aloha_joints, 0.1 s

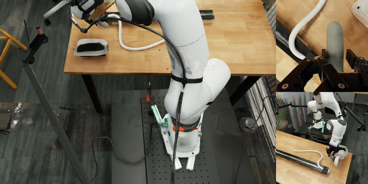R joints 42 32 -3 -102 -15 136 7, 396 -539 136, -14 -16 -98, 72 66 -21, 41. Camera 203 340 1027, -1 -45 -89, -100 1 1
[0.732, 0.552, -0.048, -1.783, -0.263, 2.367, 0.126, 0.49]

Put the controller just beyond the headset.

[0.735, 0.682, -0.036, -1.692, -0.263, 2.405, 0.105, 0.02]
